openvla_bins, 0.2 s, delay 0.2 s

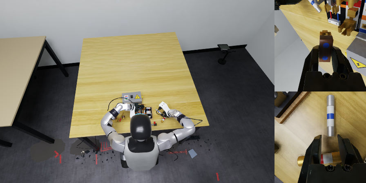R 214 191 1241, -36 17 92, 69 -62 38, 26. L 42 122 1176, 69 4 72, -72 14 68, 19. Camera 1181, -1 -53 -85

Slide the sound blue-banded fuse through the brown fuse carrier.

126 129 131 128 128 128 79 128 128 128 128 128 128 19
